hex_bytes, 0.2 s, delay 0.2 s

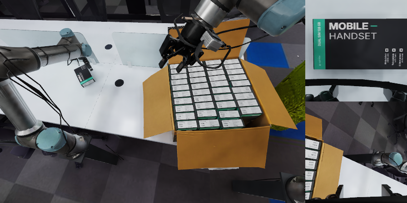R 24 374 341, -55 82 -17, -80 -57 -17, 71. L -594 809 804, 0 100 0, -55 0 84, 82. Camera 879, -8 87 49, 100 10 0

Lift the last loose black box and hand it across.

8008008008008008002F680080486A800800800118
